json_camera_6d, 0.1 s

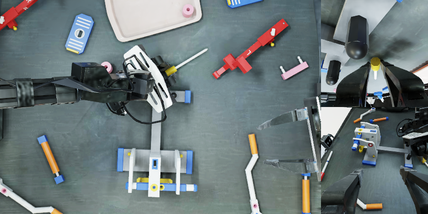R 205 72 687, -91 17 37, -16 -99 4, 58. L 22 -86 860, 40 -22 89, -52 -85 2, 14. Camera 871, 2 -3 -100
{"right": {"position": [0.205, 0.072, 0.687], "rotation": [-0.370, 0.022, -0.929, -0.163, -0.986, 0.042], "gripper": 0.058}, "left": {"position": [0.022, -0.086, 0.860], "rotation": [-0.754, 0.478, 0.451, -0.525, -0.851, 0.025], "gripper": 0.014}}

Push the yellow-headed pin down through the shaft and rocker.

{"right": {"position": [0.205, 0.072, 0.687], "rotation": [-0.370, 0.022, -0.929, -0.163, -0.986, 0.041], "gripper": 0.059}, "left": {"position": [0.019, -0.086, 0.834], "rotation": [-0.754, 0.490, 0.438, -0.534, -0.845, 0.027], "gripper": 0.000}}
